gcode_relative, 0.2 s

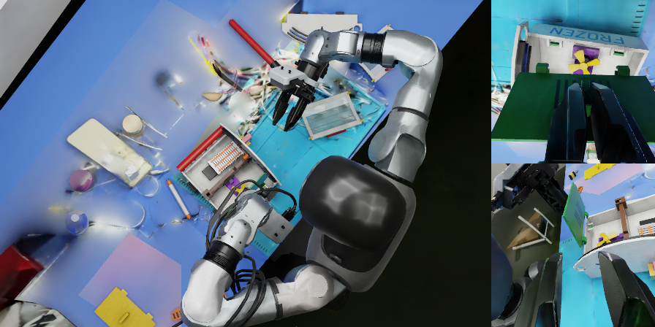R 214 -111 189, -8 94 -32, 86 -10 -51, 26. L 183 51 129, 13 -17 -98, 17 97 -15, 6. Camera 130 154 1206, 10 -15 -98, -84 -55 0

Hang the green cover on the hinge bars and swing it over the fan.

T1 G91 G1 X0.0 Y0.0 Z0.0 A0.0 B0.0 C0.0 S25.6
T2 G91 G1 X-0.8 Y2.1 Z-4.8 A2.0 B-1.7 C-0.6 S0.0
